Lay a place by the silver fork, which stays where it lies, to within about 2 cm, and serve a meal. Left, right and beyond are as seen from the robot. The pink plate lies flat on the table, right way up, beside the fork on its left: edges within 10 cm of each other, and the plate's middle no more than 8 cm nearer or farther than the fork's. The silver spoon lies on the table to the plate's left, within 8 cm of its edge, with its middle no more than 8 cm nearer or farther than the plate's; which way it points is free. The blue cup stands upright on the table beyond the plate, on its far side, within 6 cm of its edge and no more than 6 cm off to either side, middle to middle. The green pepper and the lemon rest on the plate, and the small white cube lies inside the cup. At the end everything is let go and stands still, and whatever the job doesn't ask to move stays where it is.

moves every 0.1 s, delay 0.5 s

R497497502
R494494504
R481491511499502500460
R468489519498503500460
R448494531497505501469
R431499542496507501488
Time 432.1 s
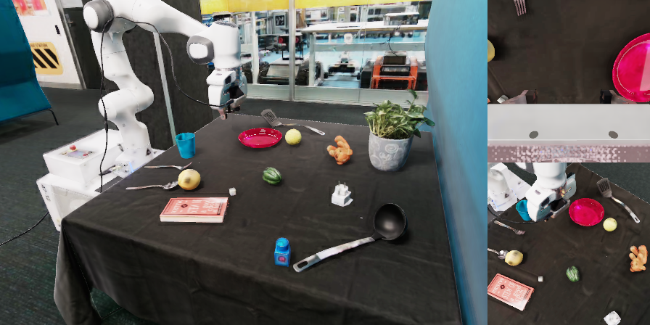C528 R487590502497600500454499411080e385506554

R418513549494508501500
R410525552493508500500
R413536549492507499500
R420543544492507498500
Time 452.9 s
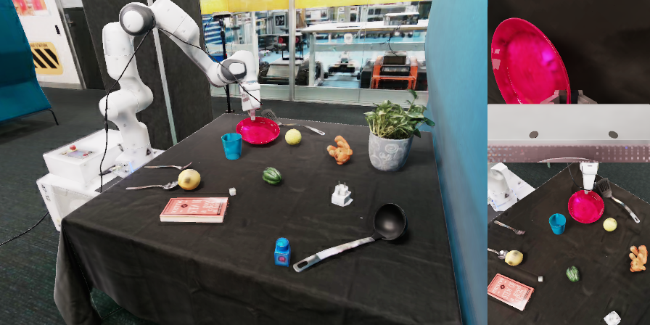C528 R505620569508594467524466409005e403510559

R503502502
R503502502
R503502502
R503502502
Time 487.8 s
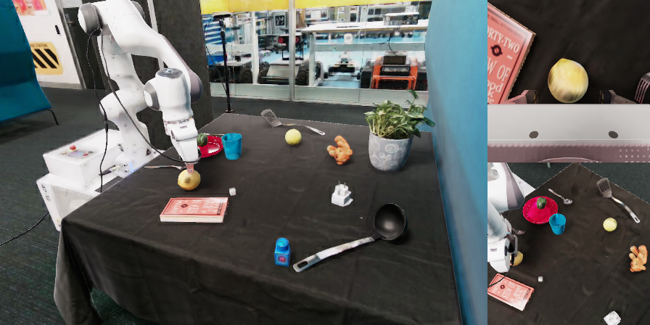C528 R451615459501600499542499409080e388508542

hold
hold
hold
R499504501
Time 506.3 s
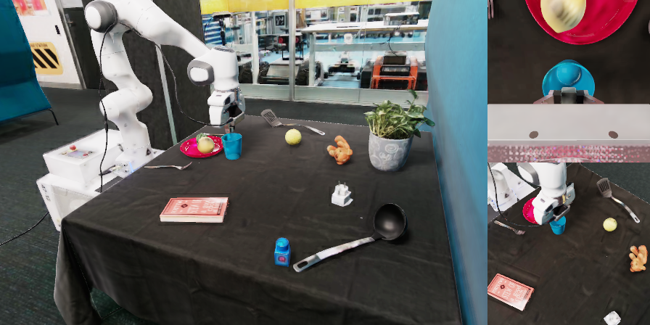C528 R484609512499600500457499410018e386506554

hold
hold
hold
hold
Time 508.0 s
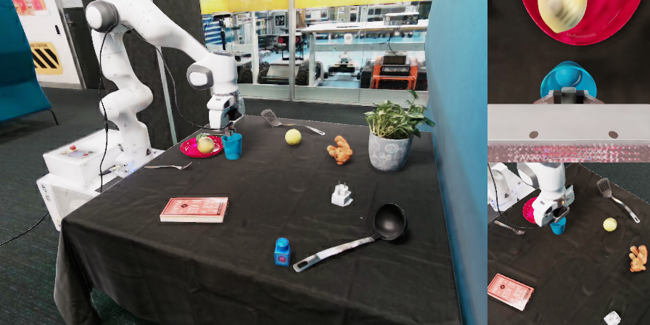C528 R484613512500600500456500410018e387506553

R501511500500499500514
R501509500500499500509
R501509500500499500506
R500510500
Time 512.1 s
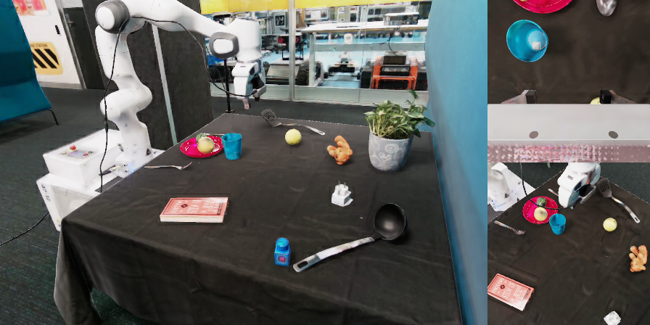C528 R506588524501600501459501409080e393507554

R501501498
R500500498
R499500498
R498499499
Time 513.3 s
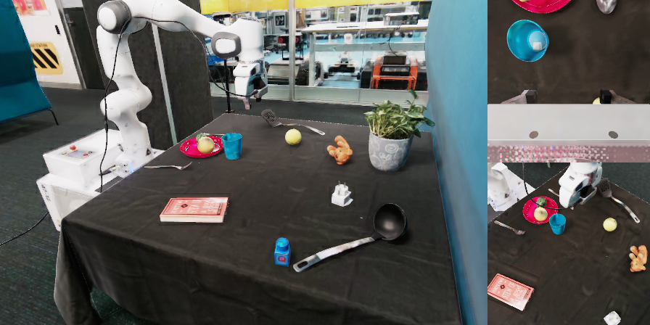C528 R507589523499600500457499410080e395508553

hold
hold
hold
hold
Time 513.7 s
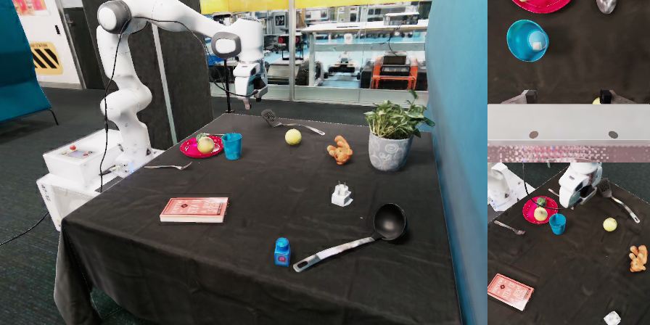C528 R507589523499600500457499410080e395508553

hold
hold
hold
hold
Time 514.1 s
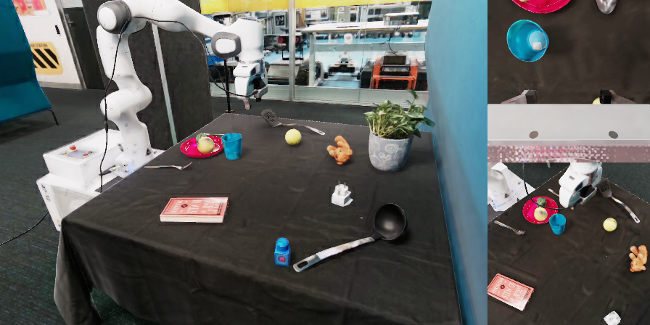C528 R507589523499600500457499410080e395508553

hold
hold
hold
hold
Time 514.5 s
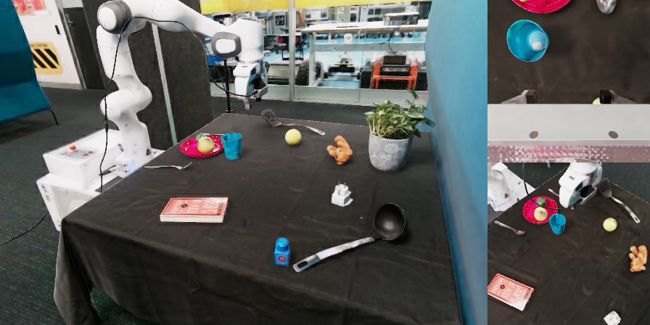C528 R507589523499600500457499410080e395508553

done
